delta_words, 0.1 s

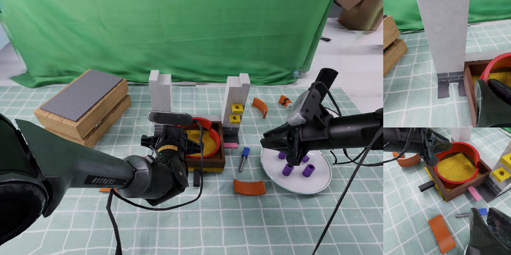R 182 383 329, -67 63 40, 51 1 86, 15. L -28 441 397, 3 43 90, 99 9 -7, 8. Camera 517, 2 73 69, 100 -3 0

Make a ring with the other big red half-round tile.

R right 0 tipaway 0 L down 1 away 1 tipnear 2 tipright 1 close 8
